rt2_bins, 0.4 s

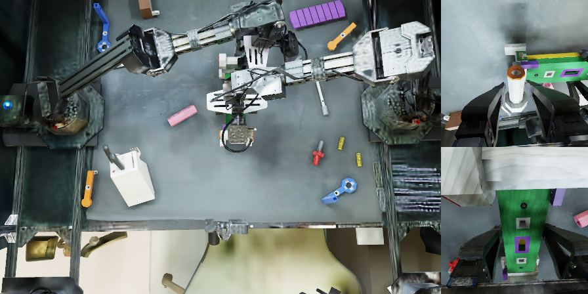R -2 -8 52, 0 1 -100, -1 100 1, 54. L 125 -16 88, -8 32 -94, -100 -1 8, 32. Camera -291 28 1039, 18 1 -98, -1 -100 -1

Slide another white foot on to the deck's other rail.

0 128 129 129 127 128 129 203 128 128 128 128 128 128 125
